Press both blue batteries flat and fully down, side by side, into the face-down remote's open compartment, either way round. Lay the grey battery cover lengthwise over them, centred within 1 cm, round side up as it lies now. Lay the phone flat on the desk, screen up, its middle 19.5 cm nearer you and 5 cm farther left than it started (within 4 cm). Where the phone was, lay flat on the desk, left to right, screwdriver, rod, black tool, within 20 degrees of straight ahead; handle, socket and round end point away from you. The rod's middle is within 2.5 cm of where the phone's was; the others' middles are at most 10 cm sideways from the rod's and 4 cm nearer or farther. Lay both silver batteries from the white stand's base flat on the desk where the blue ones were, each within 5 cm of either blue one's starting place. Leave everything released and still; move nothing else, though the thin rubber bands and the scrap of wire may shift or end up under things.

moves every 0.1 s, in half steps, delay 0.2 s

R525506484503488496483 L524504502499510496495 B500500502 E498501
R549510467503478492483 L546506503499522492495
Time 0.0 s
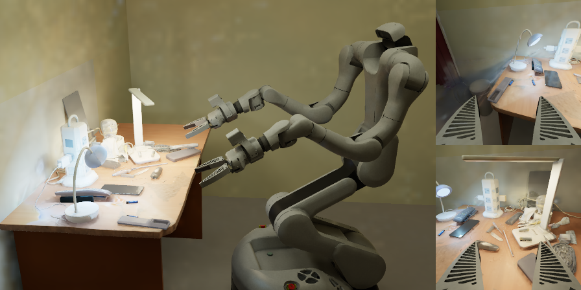C520 R463667747409538486485502599118e617648757 L477668628409540485483498599118e636648641 E500530

R562518463506472489470 L561512499498526488487
R565520461506472489479 L566512494496526487491
R548516475505480493491 L551510496496520489500
R551516473505478493481 L552512494496520489491
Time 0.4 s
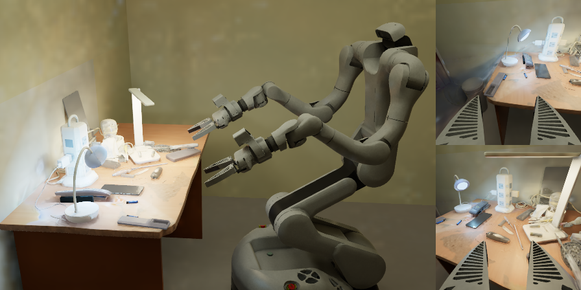C520 R471668740414543473470501596083e619650763 L485669630411545499498499600106e641647633 E500530

R560518463506474489481 L559512501498524490491
R551518473505478491491 L552510494497518491500
R549516473505478493487 L551510496498520490492
R558520466505474491487 L559510501498526488491
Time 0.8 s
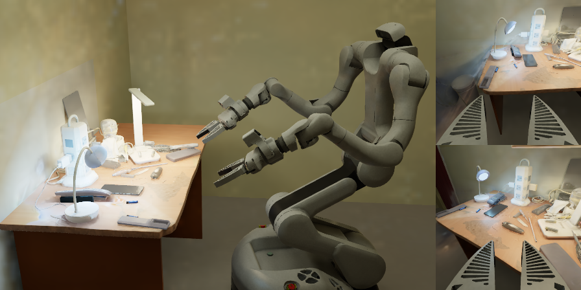C520 R481671734422549461455501589057e619651771 L496670631414550512514500599094e647643620 E500530

R549518473505480493494 L550508491496520489500
R548518475507480493493 L554510494495520491492
R560524463507474491493 L562510501498524490492
R549520473507478493500 L553510498498520490500
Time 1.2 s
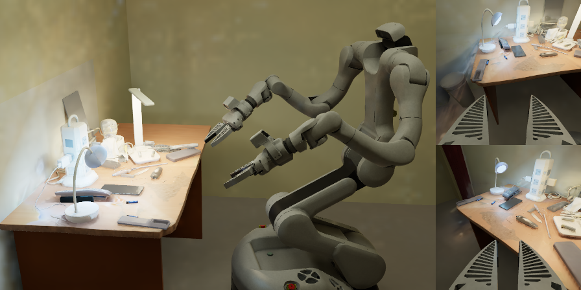C520 R491673728432554451442500581042e619651779 L507672631421557524529500596083e653637610 E500530

R542514476507480495500 L555510496496518489492
R550516467507476495500 L567512498494522489492
R547514471507478495500 L565512500496520489500
R543512472507478495500 L565514500496518489495
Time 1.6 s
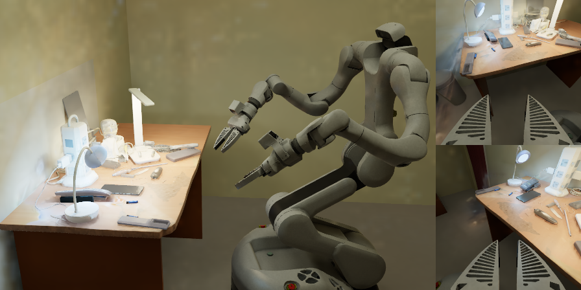C520 R501678722444560443429501571036e618650786 L519674632430563534543499590070e658629602 E500530

R545512468507476495500e484482538 L571514501494518489495e533452471
R543514472507478497500 L573516501494518487500e532452473
R536514479507480497500 L575518501492514487500
R538514475505480495500 L574516503492512489500
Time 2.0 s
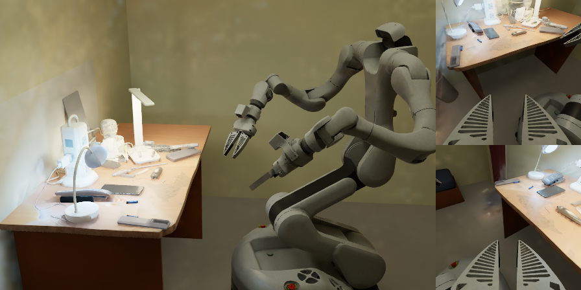C520 R511682715456565437418501558036e616647792 L533677633440569541555498584063e665621597 E500530

R534510479505482497500 L576522506494510487500
R518504489502490498500 L578524504492508487500
R503498496 L578524504492508489500
L578526506492508489500
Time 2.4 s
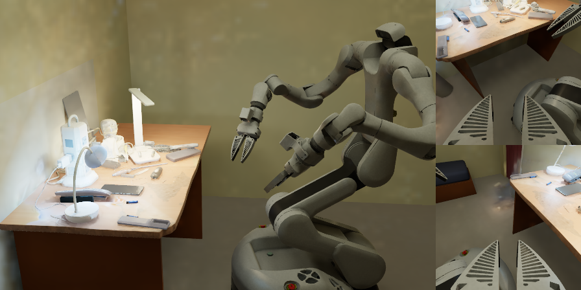C520 R518685711467568435412502547036e614645795 L547679633449575541561498579063e671615594 E500530

L578528504492506487500
L575526501492504487500e531466493
Re496494512 L564522502492504489500e529466492
Re496492512 L552520502493504491500
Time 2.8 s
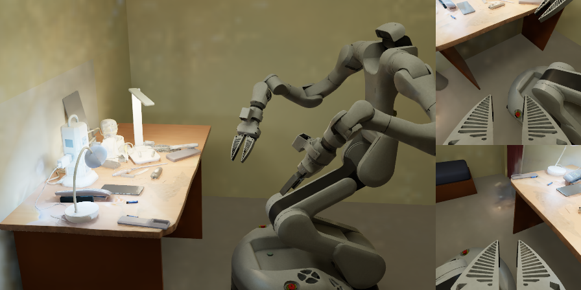C520 R518684710467568435412502547036e613644796 L563683634457582539564498576063e678610592 E500530

R493498507 L542516502495504493500
L536512501497502493500
L530510501497502495500
L524508500
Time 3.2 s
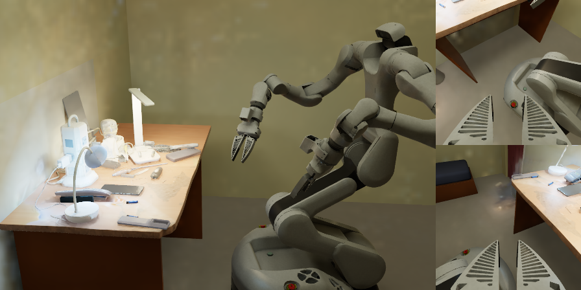C520 R518684710467568435411502546036e613643797 L571686635462585537566497575063e682606592 E500530

L520508499497502495500e509482497
L518508501e505480495
L516506498
L518506501
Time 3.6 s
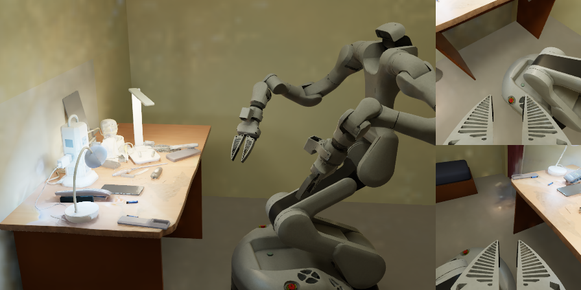C520 R518684710467568435411502546036e613643797 L575687634464586536567497574063e684604592 E500530

L516506504498502498500
Re496494512 L510504502e500488498
Re496494512 L504502499
R497500506
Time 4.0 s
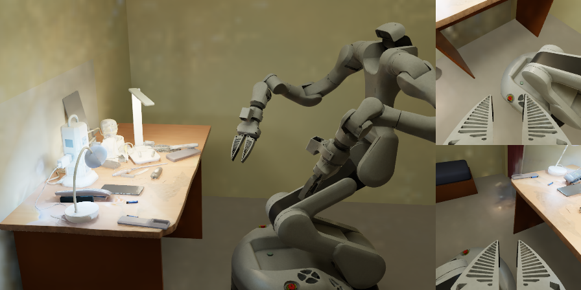C520 R519684710468568434411502546036e613643797 L577688635465587535567497574063e685603591 E500530

R500500500
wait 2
B505501496
B510503493
B514504489
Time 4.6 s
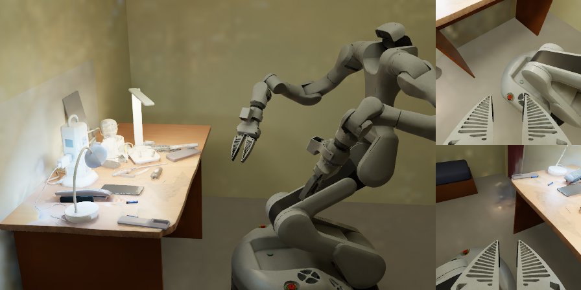C520 R518684710467568435411502546036e612642798 L578688634465587535567497574063e685602591 E500530

B518506488
B520507487
B521508487
B521508487
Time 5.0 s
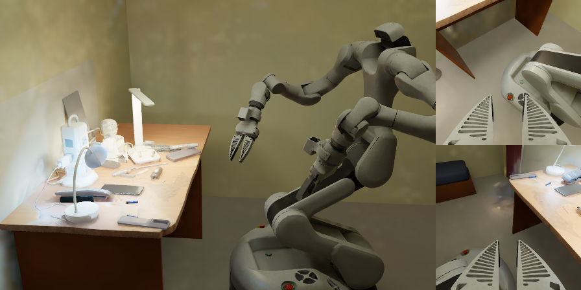C520 R516684711466568435412502548036e611642797 L574688634466587535569497573063e681602589 E500530

B521508487
B521508487
B520508487
B520508487
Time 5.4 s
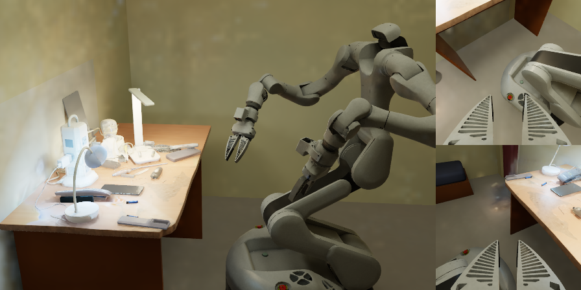C520 R511684711465568436413502550036e609642795 L568688632467587536570497571063e673602585 E500530

B520507487
B520507487
B521507487
B521508487
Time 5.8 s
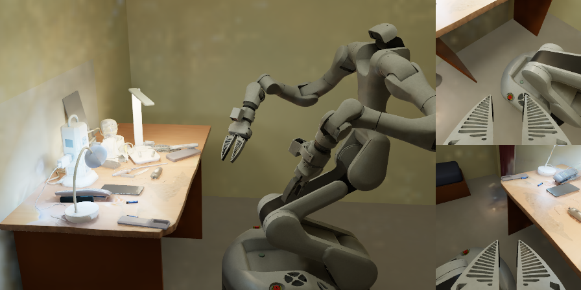C520 R507684711463568437415502553036e607642792 L561688631468587537572497569063e665602580 E500530

B521508487
B521508487
B521508487
B520508487
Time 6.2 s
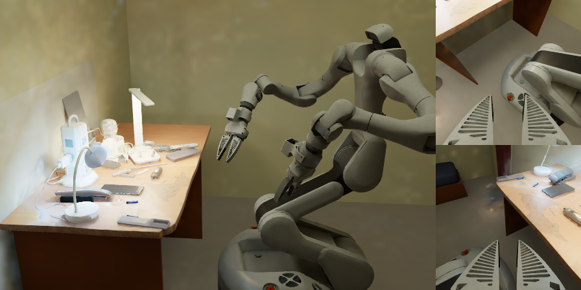C520 R503684711461568438416502554036e605642790 L555688630469587538574497567063e658602577 E500530

B520508487
B520508487
B520508487
B521508487
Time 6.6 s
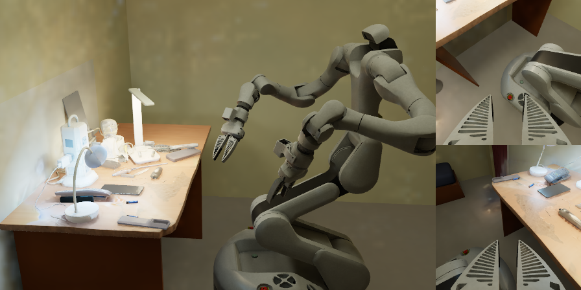C520 R498684711460568439418502557036e602642787 L548688629470587539576497565063e650602573 E500530

B521508487
B521508487
B521508487
B520508487
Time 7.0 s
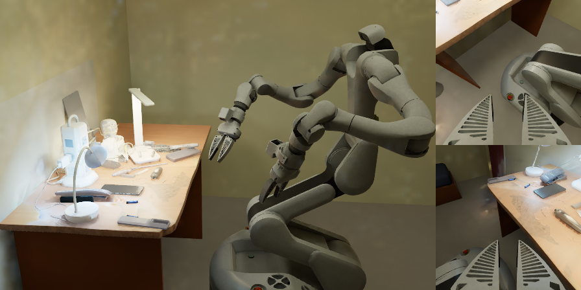C520 R494684712458568440419502559036e600642785 L542688628471587540577497563063e642602570 E500530

B520508487
B520507487
B520507487
B520507487
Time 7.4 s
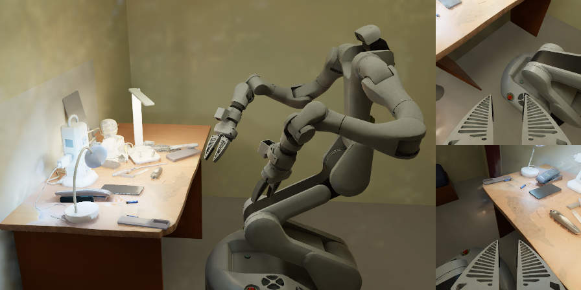C520 R489684712456568441421502561036e597642782 L534688627472587540579497561063e633602566 E500530

B520508487
B521508487
B521508487
B521508487
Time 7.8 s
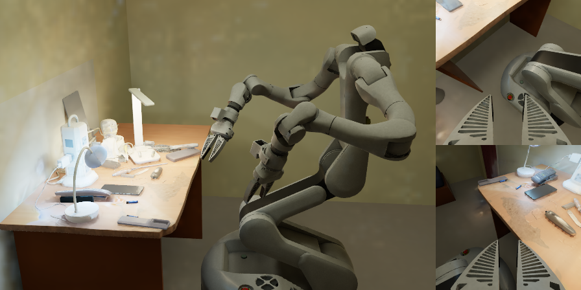C520 R485684713455568442422502563036e595642781 L529688627473587541581497559063e626602563 E500530

B521508487
B520508487
B520508487
B520508487
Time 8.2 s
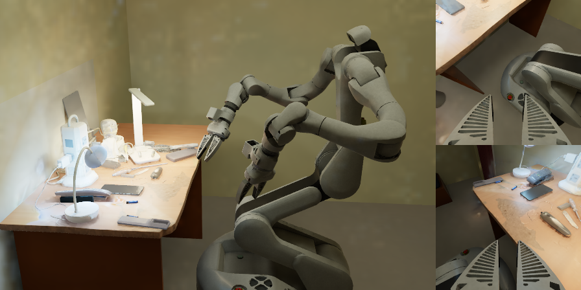C520 R480684714454568444424502565036e592642778 L521688626474587542582497557063e616602560 E500530

B520508487
B520508487
B520508487
B520508487
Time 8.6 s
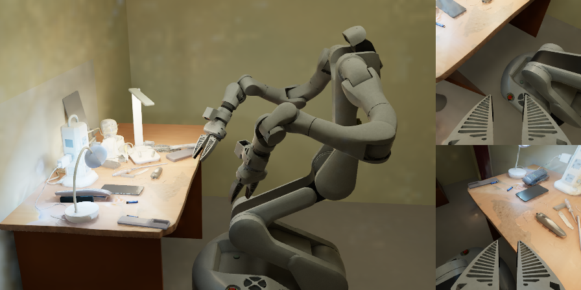C520 R476684715452568445426502567036e589642776 L515688626475587542584497555063e608602558 E500530

B520508487
B520508487
B520508487
B520508487
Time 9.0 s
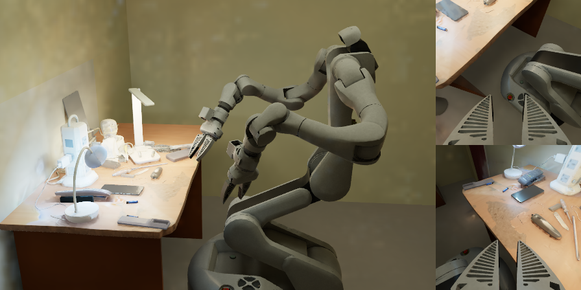C520 R472684716451568446428502569036e586642774 L508688626476587543585497552063e600602555 E500530

B520508487
B520508487
B520508487
B520508487
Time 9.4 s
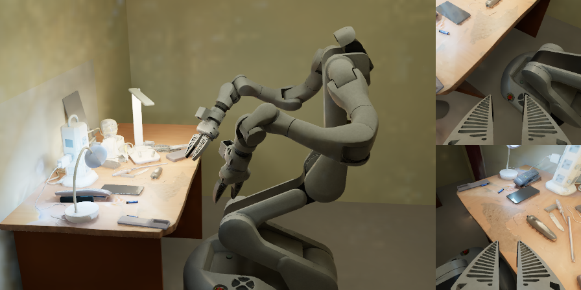C520 R468684717449568447429502571036e584642773 L502688626477587544586497551063e592602553 E500530

B520508487
B520508487
B520508487
B521508487
